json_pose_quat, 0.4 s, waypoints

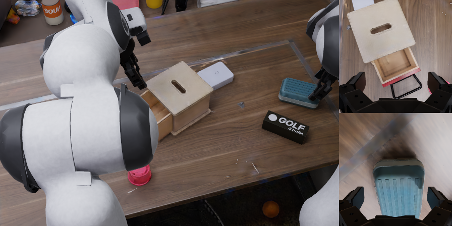R 512 -479 65, 24 24 -94, -77 64 -3, 85. L 559 58 254, 0 -34 -94, -100 0 0, 85. Camera -278 229 1212, 58 -18 -80, -29 -96 0
{"right": {"position": [0.512, -0.479, 0.065], "rotation": [0.161, -0.421, 0.891, 0.057], "gripper": 0.085}, "left": {"position": [0.559, 0.058, 0.254], "rotation": [0.125, 0.695, -0.697, 0.123], "gripper": 0.085}}

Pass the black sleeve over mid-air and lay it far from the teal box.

{"right": {"position": [0.443, -0.428, 0.095], "rotation": [0.156, -0.415, 0.893, 0.074]}, "left": {"position": [0.560, 0.057, 0.255], "rotation": [0.125, 0.698, -0.694, 0.122]}}
